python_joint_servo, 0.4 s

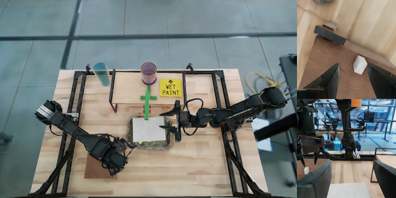R joints 13 75 29 45 14 -2, -43 -60 246, 3 100 0, 100 -3 4, 49. L joints -34 105 84 -71 0 -59, -184 184 119, 1 0 -100, -90 -44 -1, 34. Camera -300 -7 1038, 42 1 -91, 0 -100 -1
right.servo_j([0.231, 1.316, 0.509, 0.786, 0.244, -0.040])
right.gripper.move(0.049)
left.servo_j([-0.588, 1.825, 1.469, -1.241, 0.008, -1.023])
left.gripper.move(0.034)

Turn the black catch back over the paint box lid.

right.gripper.move(0.050)
left.servo_j([-0.528, 1.802, 1.435, -1.229, 0.008, -1.458])
left.gripper.move(0.036)
